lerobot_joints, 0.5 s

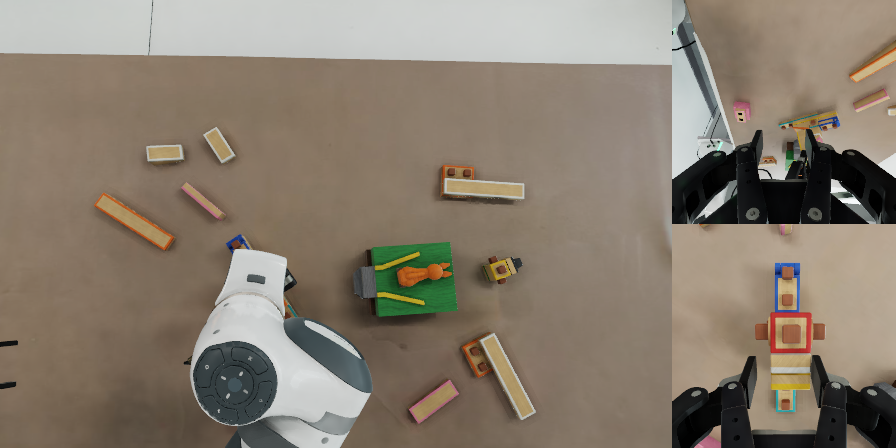R joints 30 17 21 -102 -16 131 26, 450 118 159, 23 14 -96, 57 -82 2, 48. L joints 7 -33 10 -135 -26 92 -75, 354 412 280, 0 -53 -85, 99 10 -6, 48. Camera 452 1 864, 15 -2 -99, 0 -100 2
{"right_j1.pos": 30.2, "right_j2.pos": 16.5, "right_j3.pos": 21.5, "right_j4.pos": -102.4, "right_j5.pos": -15.7, "right_j6.pos": 131.1, "right_j7.pos": 25.7, "right_grip.pos": 55, "left_j1.pos": 6.9, "left_j2.pos": -32.8, "left_j3.pos": 9.9, "left_j4.pos": -135.5, "left_j5.pos": -25.9, "left_j6.pos": 92.1, "left_j7.pos": -74.7, "left_grip.pos": 54}

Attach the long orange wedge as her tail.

{"right_j1.pos": 29.0, "right_j2.pos": 10.4, "right_j3.pos": 22.7, "right_j4.pos": -101.9, "right_j5.pos": -11.9, "right_j6.pos": 124.8, "right_j7.pos": 22.9, "right_grip.pos": 54, "left_j1.pos": 3.5, "left_j2.pos": -18.9, "left_j3.pos": 5.8, "left_j4.pos": -124.2, "left_j5.pos": -21.5, "left_j6.pos": 99.5, "left_j7.pos": -69.2, "left_grip.pos": 60}
